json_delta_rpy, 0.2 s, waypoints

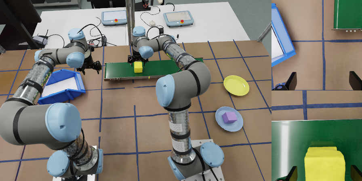R 672 -49 126, 0 1 -100, 0 -100 -1, 88. L 530 260 244, 0 0 -100, 1 -100 0, 87. Camera -124 -11 1096, 51 -1 -86, -5 -100 -2

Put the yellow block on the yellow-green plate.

{"right": {"position": {"x": -0.7, "y": 0.0, "z": -6.4}, "grip": 0.54}}
